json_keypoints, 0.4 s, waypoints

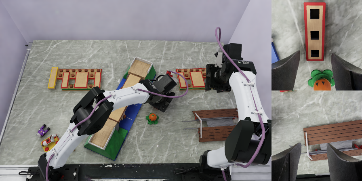R 308 -348 181, 43 -5 -90, -11 -99 0, 46. L 318 -138 24, 40 -31 -86, -59 -81 2, 57. Camera -189 9 974, 52 -4 -85, -2 -100 3
{"right": {"points": [256.2, -341.9, 288.8, 311.7, -314.9, 180.8, 304.5, -380.2, 180.7]}, "left": {"points": [269.9, -100.4, 127.1, 295.8, -168.8, 24.6, 340.9, -106.9, 23.3]}}

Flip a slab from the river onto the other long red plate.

{"right": {"points": [256.2, -341.8, 288.8, 311.8, -314.5, 180.7, 304.5, -380.5, 180.8]}, "left": {"points": [272.1, -100.9, 124.7, 298.3, -169.7, 22.3, 343.5, -106.8, 20.9]}}
